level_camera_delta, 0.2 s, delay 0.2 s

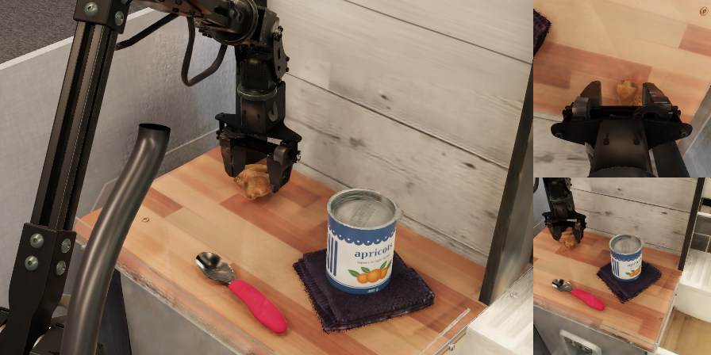R -9 501 772, 1 100 0, -86 1 51, 44. Camera 549, 0 55 83, 100 0 0

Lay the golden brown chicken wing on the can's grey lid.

R497513504500500500500
